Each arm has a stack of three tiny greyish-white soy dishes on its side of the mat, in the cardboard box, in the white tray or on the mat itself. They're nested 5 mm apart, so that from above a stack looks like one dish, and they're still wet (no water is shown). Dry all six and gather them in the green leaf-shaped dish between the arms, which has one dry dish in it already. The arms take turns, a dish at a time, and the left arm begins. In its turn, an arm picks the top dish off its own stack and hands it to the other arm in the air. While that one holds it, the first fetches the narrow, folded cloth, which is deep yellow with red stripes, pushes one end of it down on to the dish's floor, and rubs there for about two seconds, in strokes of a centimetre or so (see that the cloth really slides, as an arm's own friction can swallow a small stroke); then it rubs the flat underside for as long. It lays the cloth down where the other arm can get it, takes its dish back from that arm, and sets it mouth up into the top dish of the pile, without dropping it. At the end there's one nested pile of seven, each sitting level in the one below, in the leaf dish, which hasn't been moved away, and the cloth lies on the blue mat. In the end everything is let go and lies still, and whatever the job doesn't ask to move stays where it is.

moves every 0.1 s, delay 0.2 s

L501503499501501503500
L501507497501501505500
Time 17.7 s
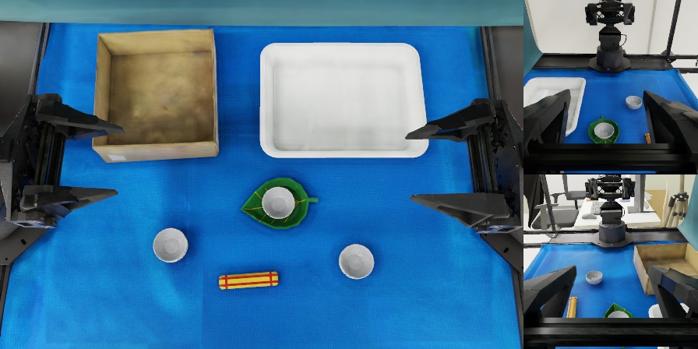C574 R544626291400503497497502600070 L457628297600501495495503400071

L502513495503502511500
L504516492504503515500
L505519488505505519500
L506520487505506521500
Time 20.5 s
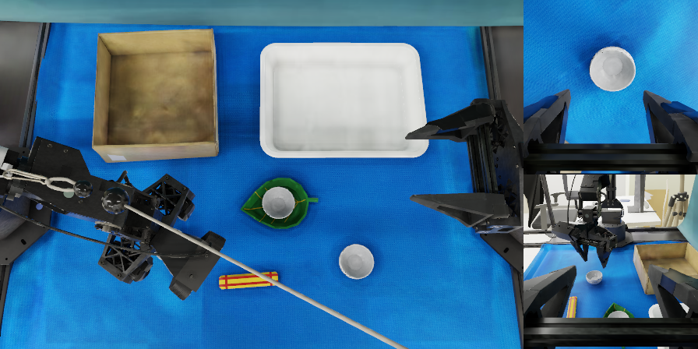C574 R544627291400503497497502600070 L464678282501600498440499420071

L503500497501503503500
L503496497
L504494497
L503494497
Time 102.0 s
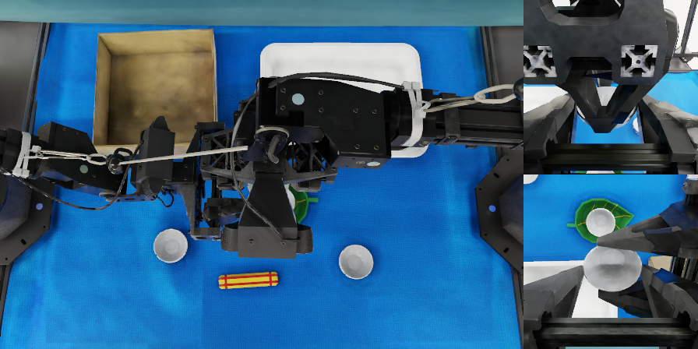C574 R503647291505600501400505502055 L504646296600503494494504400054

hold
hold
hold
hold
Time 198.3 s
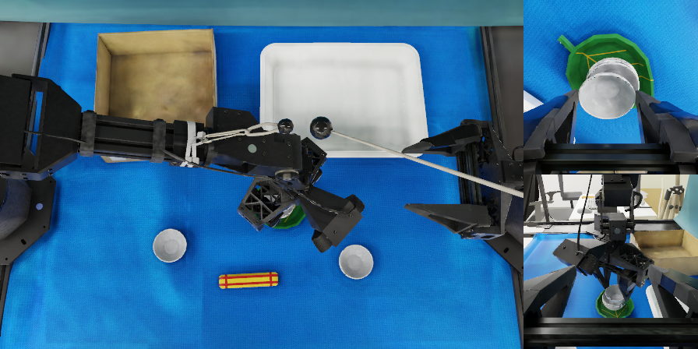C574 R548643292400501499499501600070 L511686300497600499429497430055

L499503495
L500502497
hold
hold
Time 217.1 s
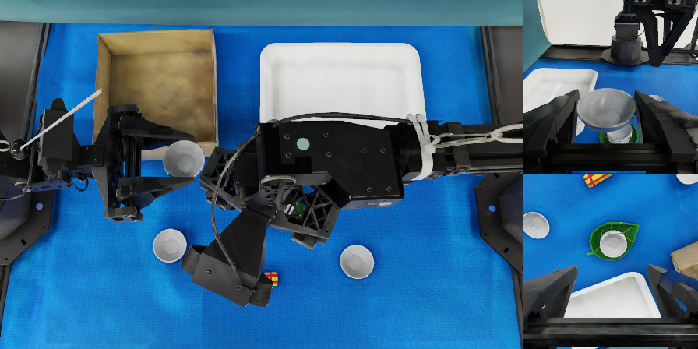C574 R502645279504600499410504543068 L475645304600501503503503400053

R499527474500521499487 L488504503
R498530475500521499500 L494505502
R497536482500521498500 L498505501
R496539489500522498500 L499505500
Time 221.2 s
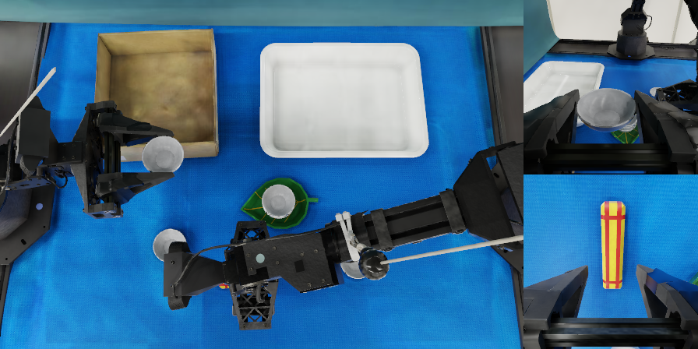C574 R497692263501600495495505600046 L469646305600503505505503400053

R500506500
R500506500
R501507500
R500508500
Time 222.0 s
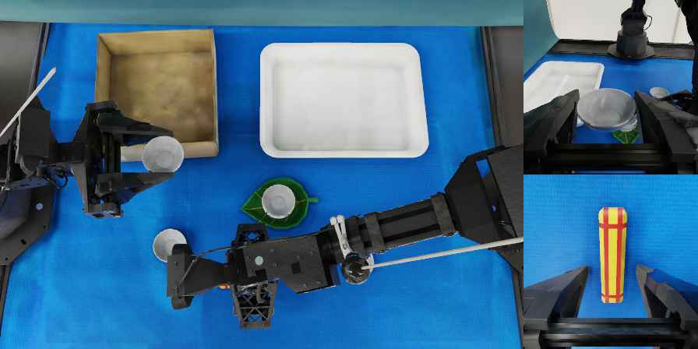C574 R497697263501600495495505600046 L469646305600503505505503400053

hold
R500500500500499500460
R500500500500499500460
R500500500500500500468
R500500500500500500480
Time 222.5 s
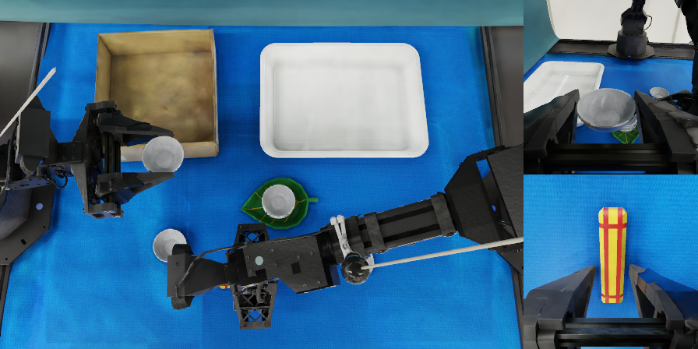C574 R497697263501600495495505600026 L469646305600503505505503400053

R500500500500500500480
R500500500500500500480
R500495500
R500490500499500501490
R498476501498500506490
R497463503498501512490
R494451505496502518490
R492446507495502522490
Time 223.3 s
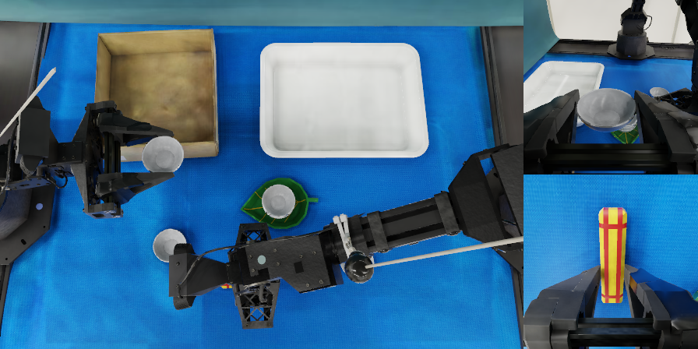C574 R498695263499600494495506600020 L469646305600503505505503400053

R492445510495503524490
R492446512495503524490
R492446512495503524490
R492447512496503524490
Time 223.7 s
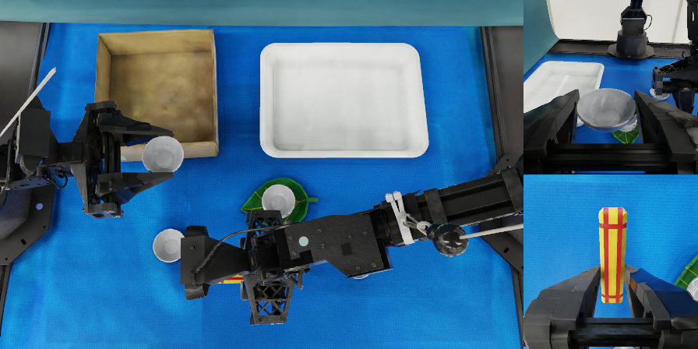C574 R496679264475596489495510599020 L469646305600503505505503400053

R491448515496503525490
R490451518497503525490
R487455525498503525490
R485459530500504525490
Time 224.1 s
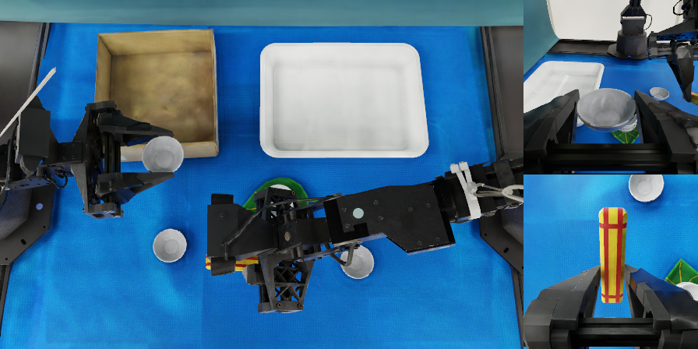C574 R493662267450585486494513599020 L469646305600503505505503400053

R483461534501505524490
R482462535501505524490
R483463536502504524490
R483463536503505525490
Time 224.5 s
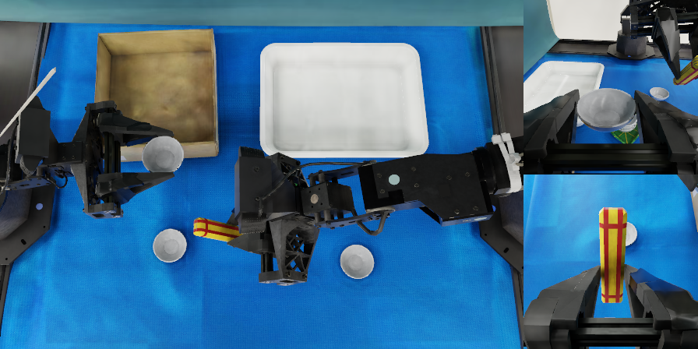C574 R489649276427567488494512599020 L469646305600503505505503400053

R482464536503506525490
R480466534503506525490
R475475532503505524490
R473486528503504521490
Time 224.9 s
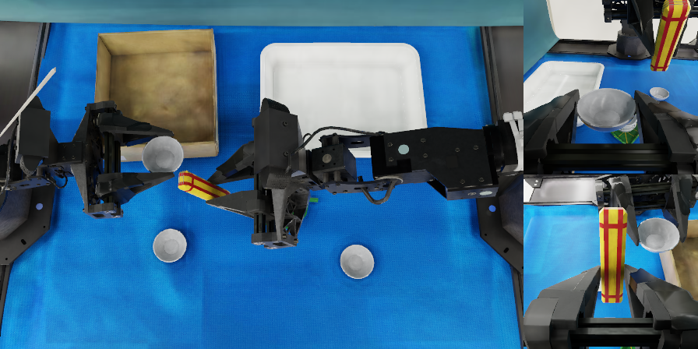C574 R483637287411544494496506600020 L469646305600503505505503400053

R478496520503502515490
R480498516502502512490
R480498513502502511490
R480498512501502510490
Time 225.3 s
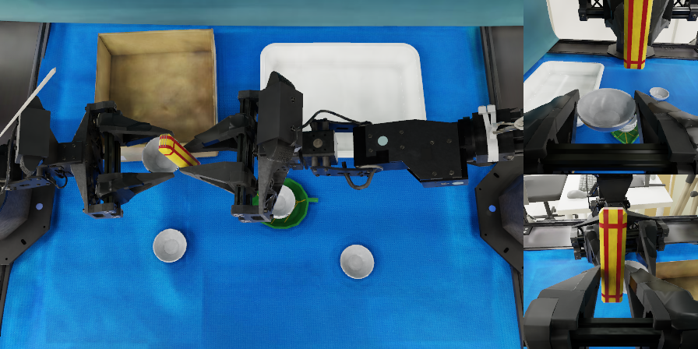C574 R476633295403523499499503600020 L469646305600503505505503400053

R483496512501502509490
R485495511501502508490
R488493511500502507490
R489493510500502506490
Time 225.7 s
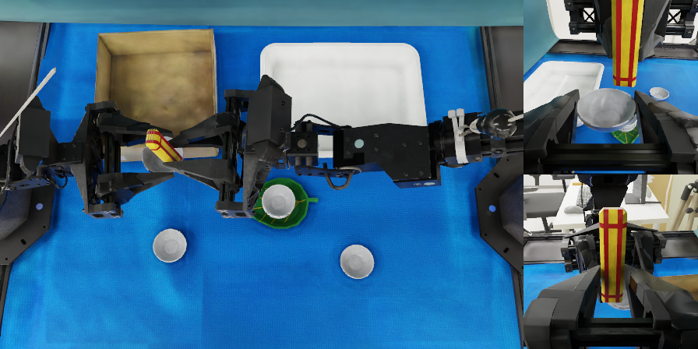C574 R470634297401514500500501600020 L469646305600503505505503400053

R489494510500502506490
R489494509500502507490
R490494510501502506490
R493493508501502504490
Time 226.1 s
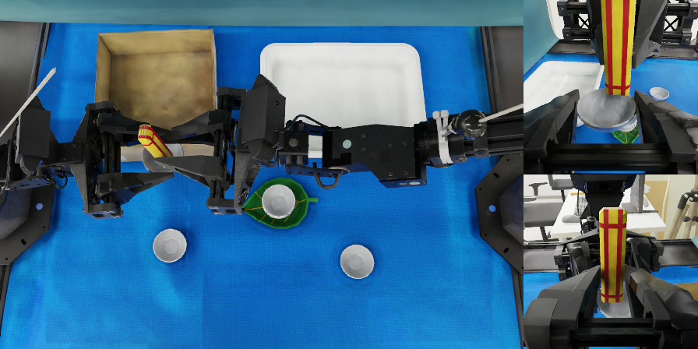C574 R468634299400509501501501600020 L469646305600503505505503400053

R495493507500501503490
R496493506
R497494506
R497493506
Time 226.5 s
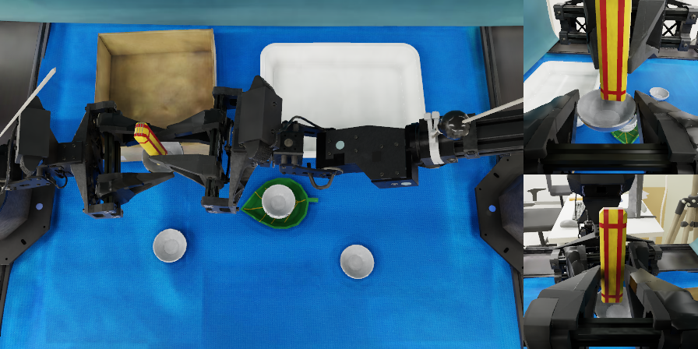C574 R466634299400507501501500600020 L469646305600503505505503400053

R497493505
R498496505
R498498503
R499499502
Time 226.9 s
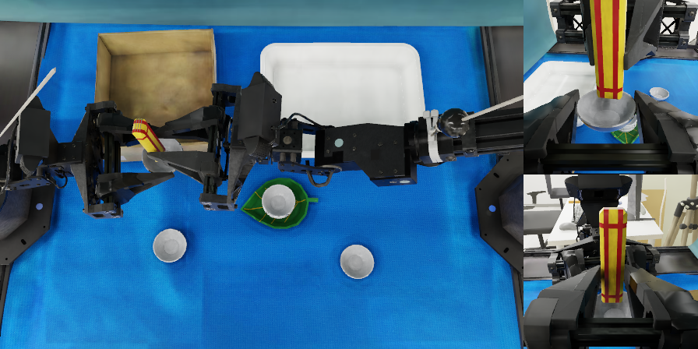C574 R466633300400506502502500600020 L469646305600503505505503400053

hold
hold
hold
hold
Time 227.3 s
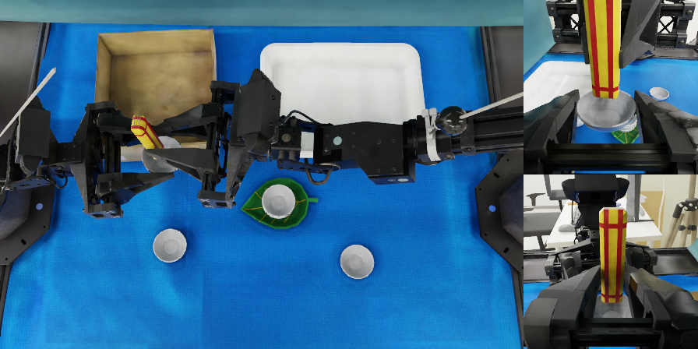C574 R466633301400505502502501600020 L469646305600503505505503400053

R500504500
R500508500
R500511500
R501515500
R502516500
R503517500
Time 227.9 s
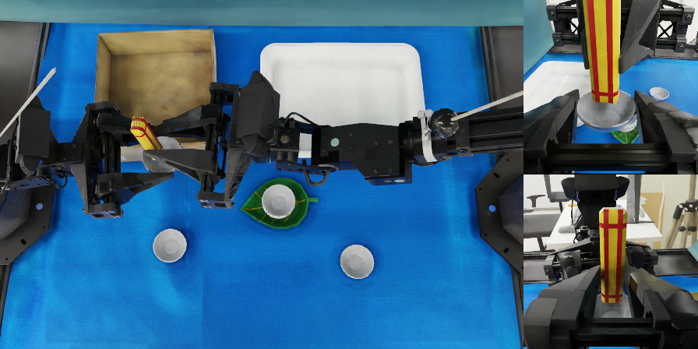C574 R465634301400504502502501600020 L469646305600503505505503400053

R503515500
R503516499
R503516499
R503515500
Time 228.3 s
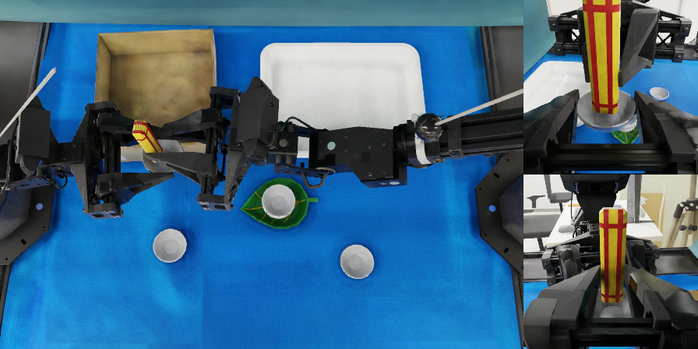C574 R465636301400503502502501600020 L469646305600503505505503400053

R503512500
R503510500
R503509500
R503508500
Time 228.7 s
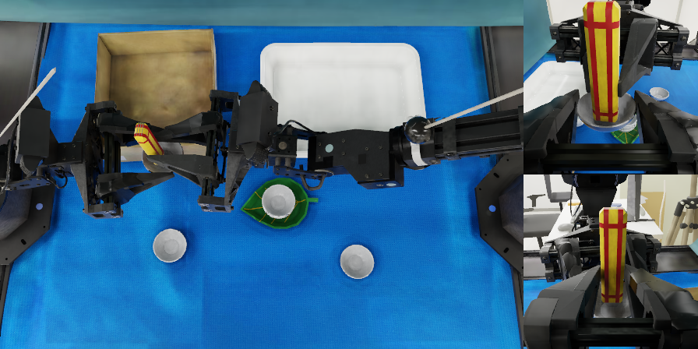C574 R465638301400503502502501600020 L469646305600503505505503400053

R503506500
R502505500
R502505500
R501504500
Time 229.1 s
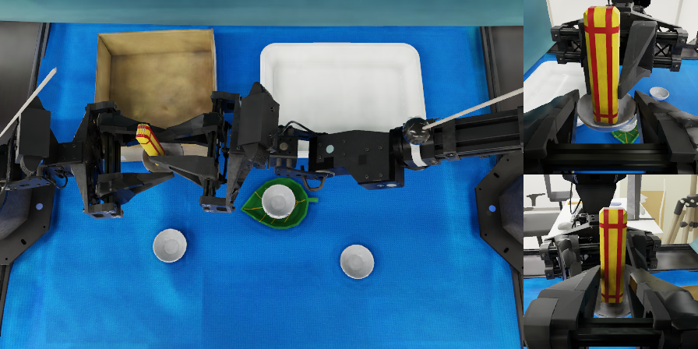C574 R465639301400503502502501600020 L469647305600503505505503400053

R501503500
R506501499
R511500499
R505500499
R497501500
R492500500
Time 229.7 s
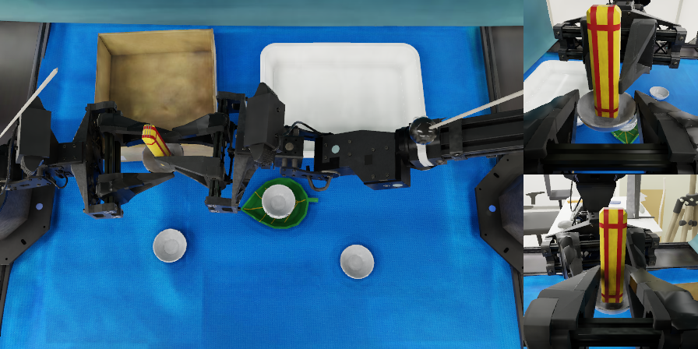C574 R467640301400504502502501600020 L469647305600503505505503400053

R489500500
R494500499
R501500500
R505501498
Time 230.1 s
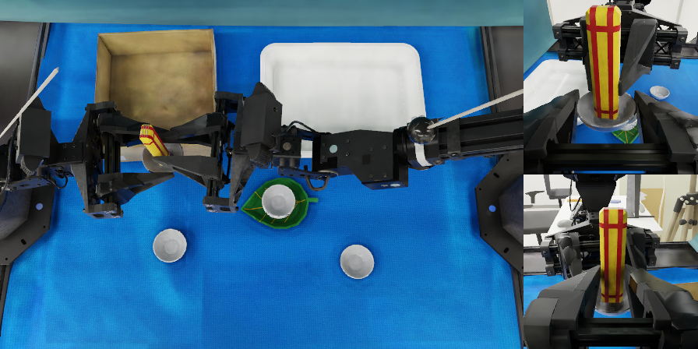C574 R466640301400505502502501600020 L469647305600504505505503400053

R508500498
R503500499
R496499500
R492501500
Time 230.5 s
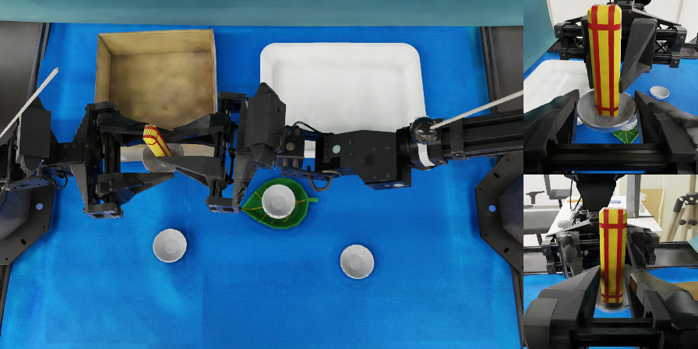C574 R467640301400504502502501600020 L469647305600504505505503400053

R489500500
R494500500
R500499499
R505500499
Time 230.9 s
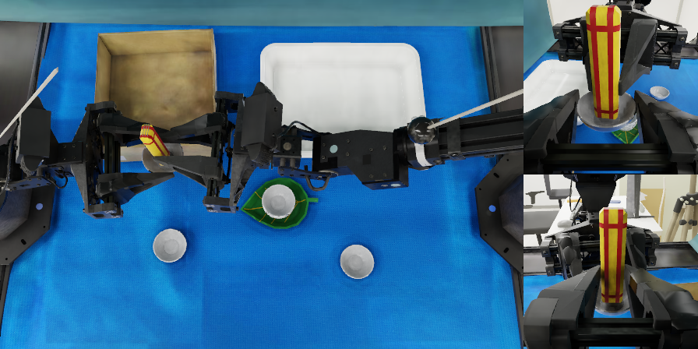C574 R466640301400504502502501600020 L469647305600504505505503400053

R508501499
R503500499
R496500500
R491500499
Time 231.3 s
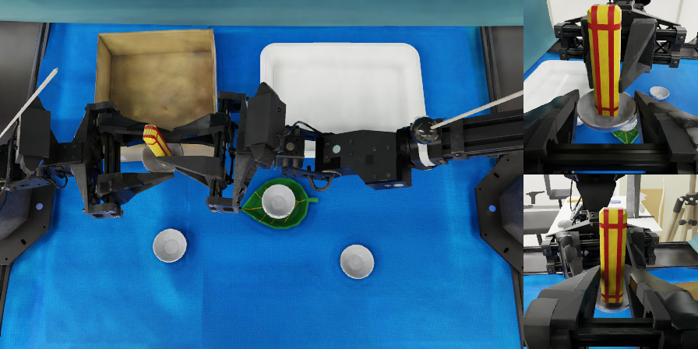C574 R467640301400504502502501600020 L469647305600503505505503400053

R489501500
R494501499
R500501500
R505500499
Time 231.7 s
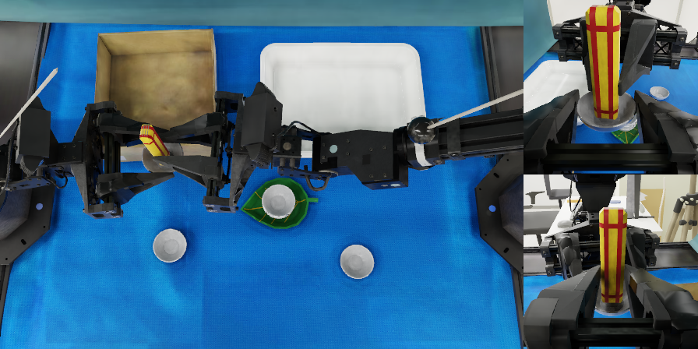C574 R466640301400504502502501600020 L469647305600503505505503400053

R508500498
R507486499
R504472500
R506461500 L501500500519500501490
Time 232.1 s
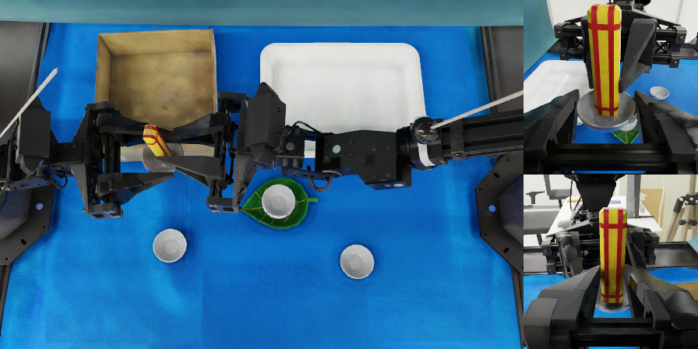C574 R467640301400505502502501600020 L469647305600503505505503400053

R508453500 L501503500536500503490
R508454500500500504490 L500506500551499506490
R507460500500501505490 L500506500557499507490
R505471500500500505490 L500506499560500507490
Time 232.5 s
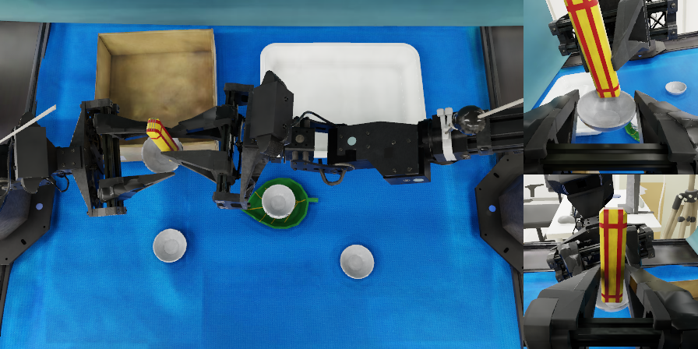C574 R470635301400509502502500600020 L469644305600501506505525403053

R503476500500500504490 L500508499561500508490
R502482499500500504490 L499508500561499507490
R501484499500500504490 L499507500561499507490
R500487499500500503490 L499507500560499507490
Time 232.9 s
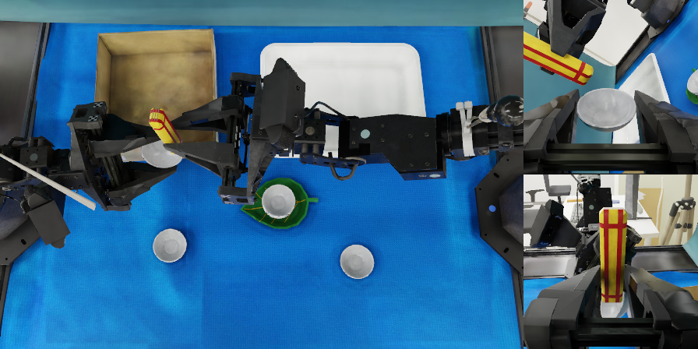C574 R472628301400507503503500600020 L469641304600502509502591458053

R500487499500500503490 L499509500560499508490
R499487499500500503490 L499510500560499508490
R498487499500499503490 L499510501560499508490
R494489498500499503490 L498509502560498508490
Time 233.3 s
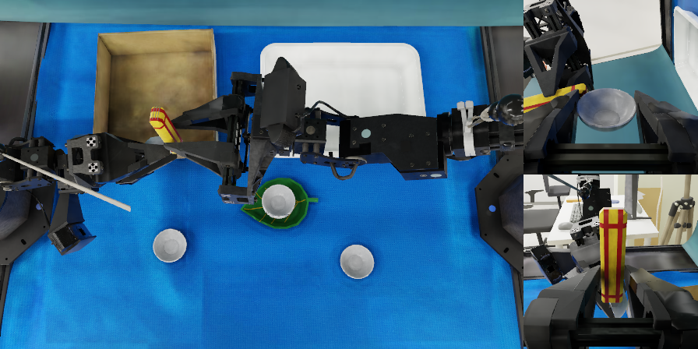C574 R472628301400507503503501600020 L469640300599499512496593537053

R491492499 L498509503560498508490
R487496500 L498509502558499508490
R484502500 L498509502557499507490
R486506500 L498508502535499505490
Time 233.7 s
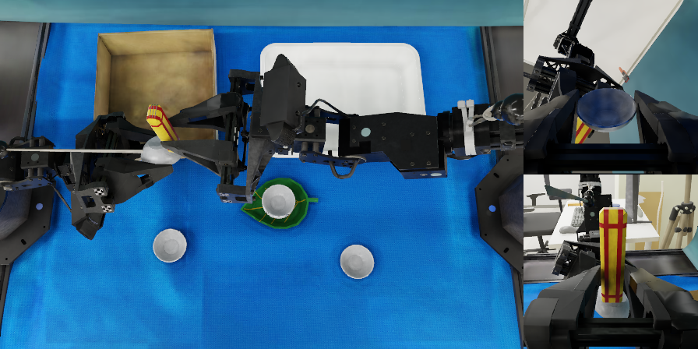C574 R471626301400506502503501600020 L470642297599496512490538592053

R489506499 L498508501514499504490
R491506499 L499508502502499503490
R492506500 L499509501500500503490
R493508499 L498508501500500503490
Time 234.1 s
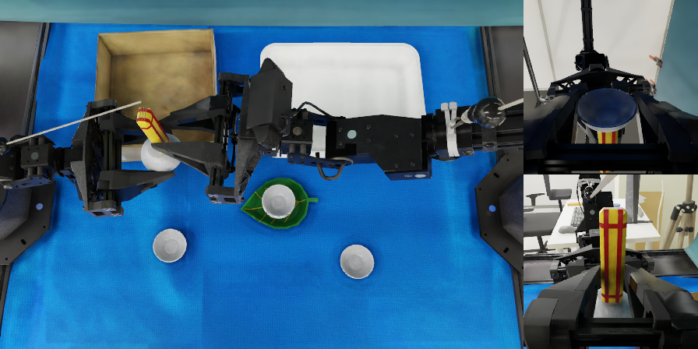C574 R468628301400505502502501600020 L470643297599495512488499599053

R495511498 L498508501
R495511498 L498507501
R496510498 L499504501
R497508498 L499503501
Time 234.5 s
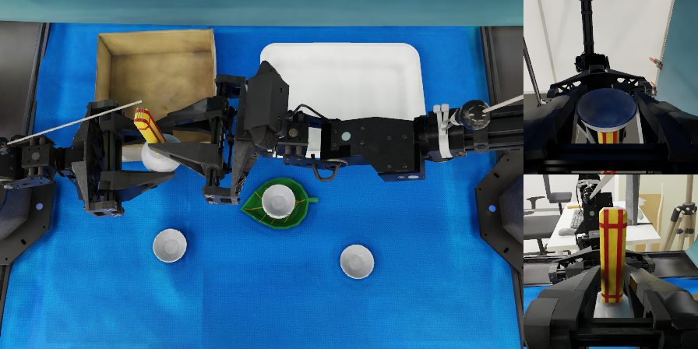C574 R467629301400504503503501600020 L470644297599496512488498599053

R497507498 L499502500
R497507498 L499502500
R497506498 L499502501
R498505499
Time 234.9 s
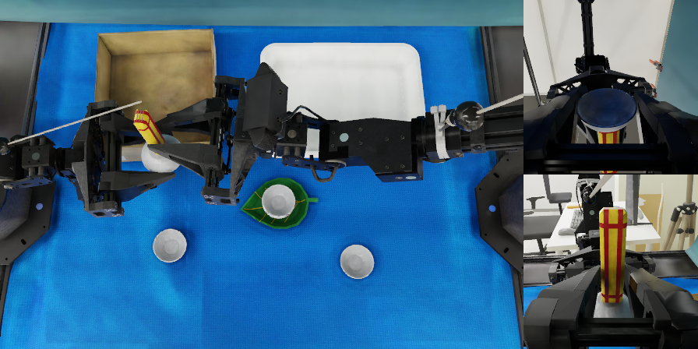C574 R467630301400504503503501600020 L469645297599497512488498599053

R498503499
R499503499
R499502499 L501497500
R500502500 L501498500
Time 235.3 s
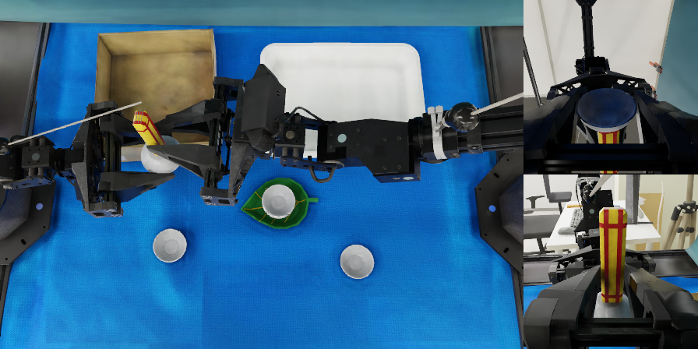C574 R467631301400504503503501600020 L469646297599498511489498599053

hold
R500502500 L501497500
hold
L501498500
L501498500
R500501500 L501498500
R497501500
R493500499 L501498500
R498500500
R504500498 L501498500
R508500499
R512501499
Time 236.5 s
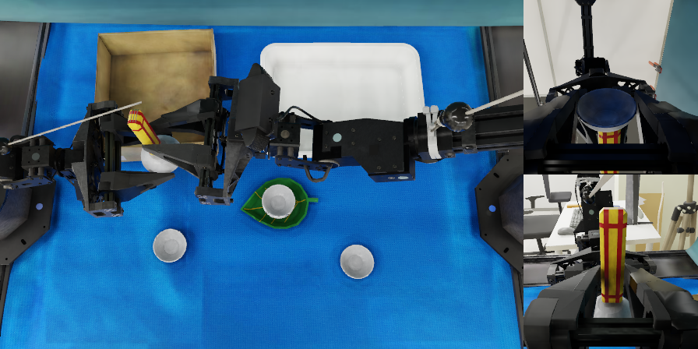C574 R465630302400504503503501600020 L469645297599498512488498599053

R506501499
R500502500
R495502499
R492503499
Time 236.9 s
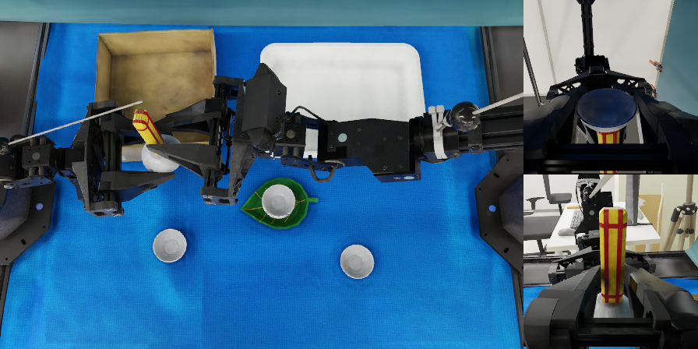C574 R467630302400503503503501600020 L470645297599497511488498599053

R498503500
R504503499
R508502499
R512503498
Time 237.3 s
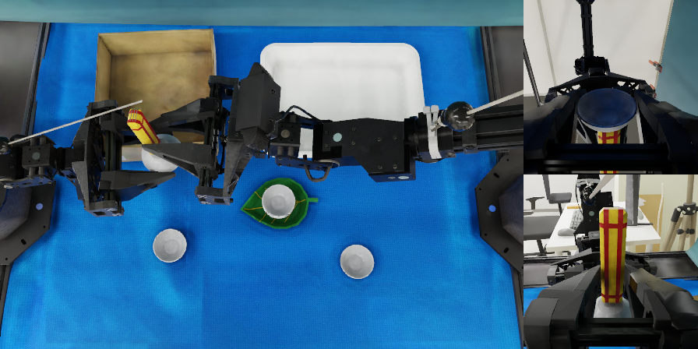C574 R465630302400504503503501600020 L470645297599497512488498599053

R506502498
R500501500
R495502500
R492502500
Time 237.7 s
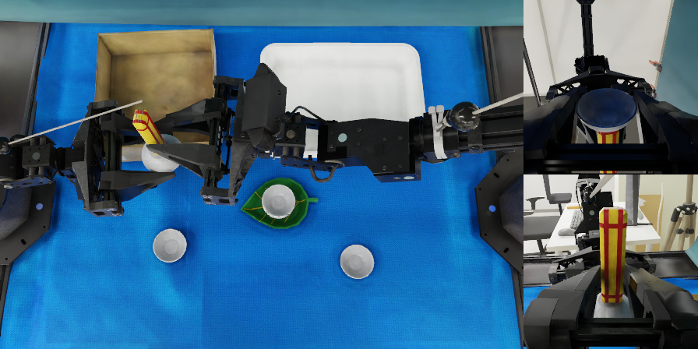C574 R467630302400503503503501600020 L470645297599497512488498599053

R497503500
R504502498
R509503498
R512501499
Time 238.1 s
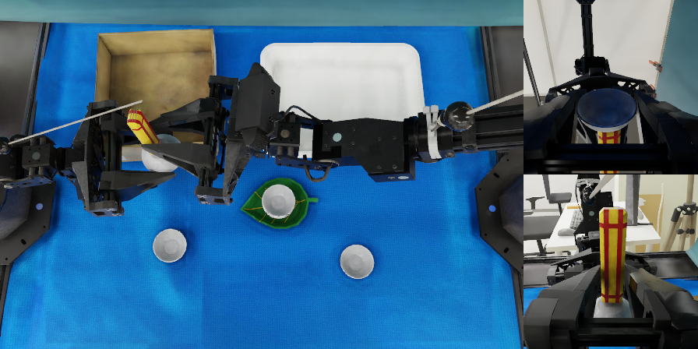C574 R465630302400504503503501600020 L470645297599497512488498599053

R515493497500500495490
R517486495500499489490
R525489485498498484490
R531490476497496483490
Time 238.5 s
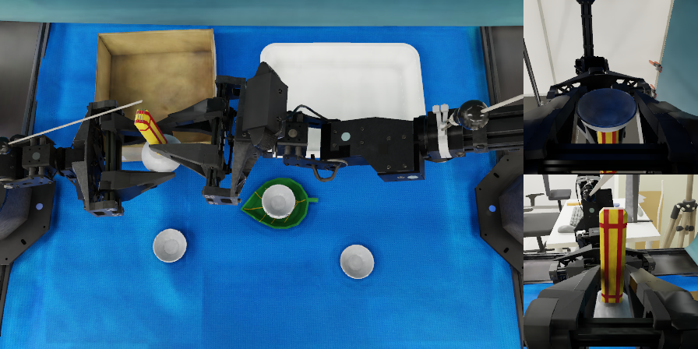C574 R468630301400508503503501600020 L470645297599497512488498599053

R525490477497496488490
R522498478498496488490 L500501500483499499490
R522509477497496485490 L500501500465500498490
R517506482498497489490 L500502498472500498490
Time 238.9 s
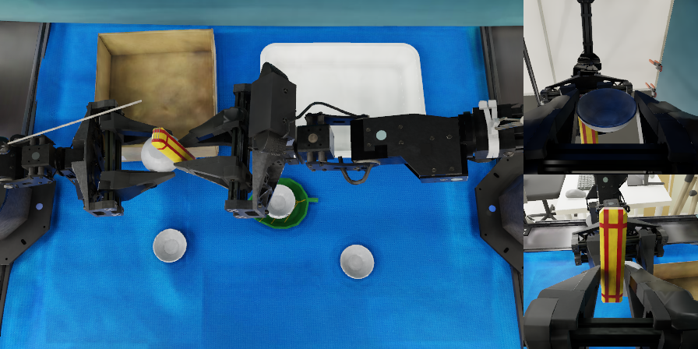C574 R476630295404528499500504600020 L469644298599497512488502599053

R516509480497496489490 L500502498467501498490
R517515480495497487490 L500503498456501497490
R515512482496498489490 L500503498463501498490
R515513480497497489490 L500503499461500498490
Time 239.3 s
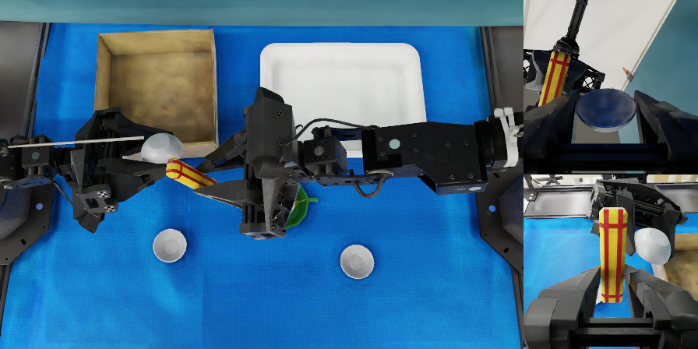C574 R481637289411545494497506600020 L469643299599498514489544589053

R516517478498497486490 L500503498453501497490
R513512482498498489490 L500503498461501498490
R513514480499497488490 L500504498461501498490
R512518479499497487490 L500503498453501497490
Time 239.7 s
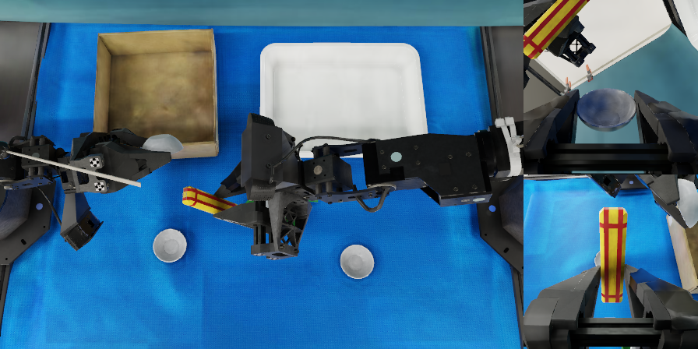C574 R486646282421560490496510599020 L469641300599500513493584553053

R509514482499498489490 L500503498461501498490
R509515481499498488490 L500503498460501498490
R511517479499498486490 L500503498453501498490
R509513482499498489490 L500503498462500498490
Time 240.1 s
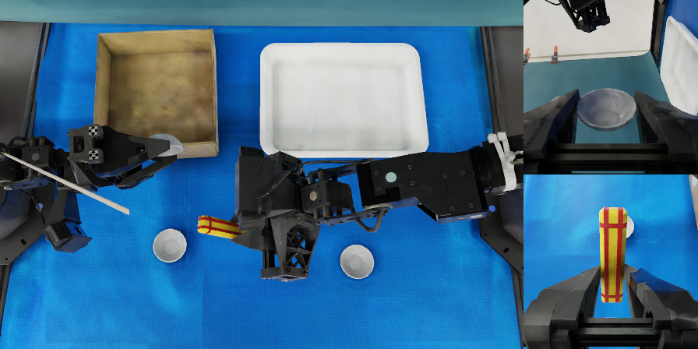C574 R491654276433573487495512599020 L469641302599502512497600504053

R507516482500498489490 L500503499460500498490
R506522483501498486490 L500502498450501497490
R504516487501499489490 L500502499462501498490
R501519490501499489490 L500502499463501498490
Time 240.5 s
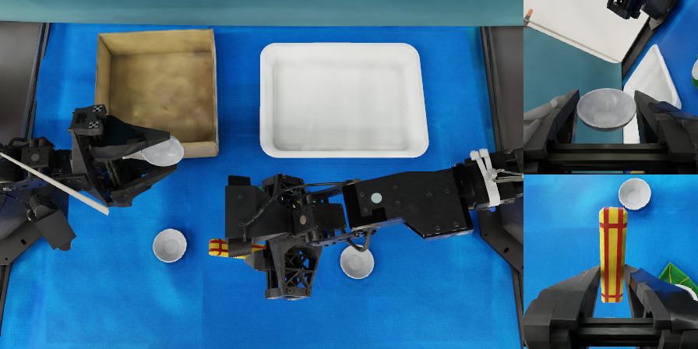C574 R495662271445582486494513599020 L469642304599503510501591460053

R498524492502499487490 L500502500454500497490
R497520494502499490490 L500501500462500498490
R497521492502499489490 L500502500463500498490
R497526491502499487490 L500502500457500497490
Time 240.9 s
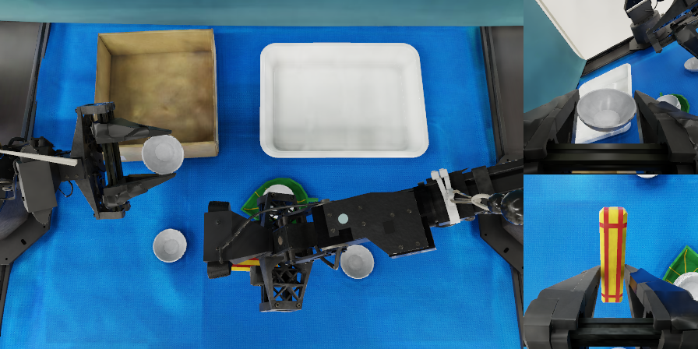C574 R497674267464592488495511599020 L469644305600503506504549413053

R498520493502499490490 L500502500465500498490
R498518494502499491490 L500502500483500499490
R496515494502499492490 L500502500496500501490
R496515494502499491490
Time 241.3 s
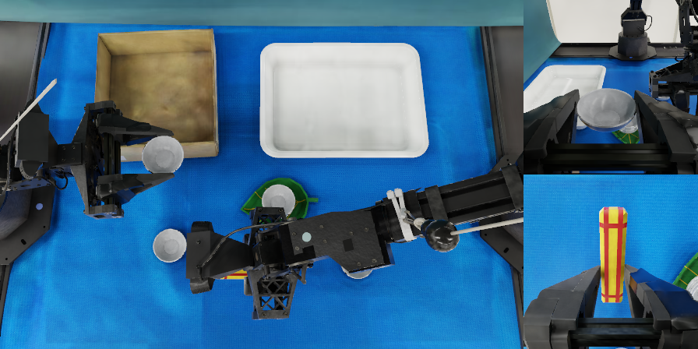C574 R497685265480597490495509599020 L469646305600502505505506400053

R496511495501499493490 L500502500
R496503496501500497490
R496500496500500498490 L500502500
R496500495500499498490
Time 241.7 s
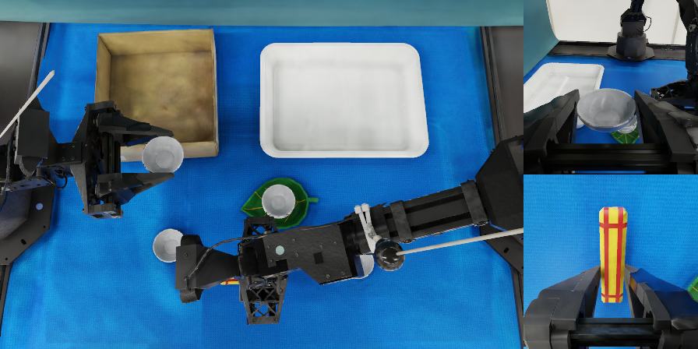C574 R497693264492599493495507600020 L469646305600502505505504400053

R496500496500499499490
R496499496500499499490
R495499496500499499490
R495498495500499499490
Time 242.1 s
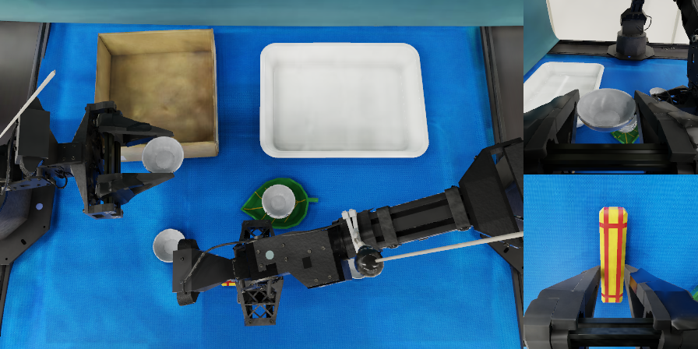C574 R498696264497600494496506600020 L469646305600503505505504400053

R496498495500499499490
R496498495
R496497496
R498497496
